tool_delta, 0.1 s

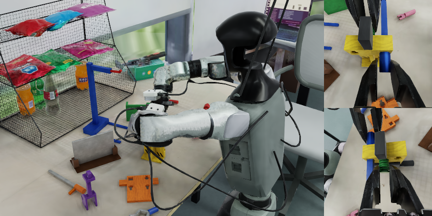R -14 611 977, -12 72 -68, -92 19 35, 15. L -14 616 905, 25 72 65, 93 0 -36, 17. Camera 710, 0 49 87, 100 0 0

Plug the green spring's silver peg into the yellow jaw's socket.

R497500497500500500485 L500500500500500500483
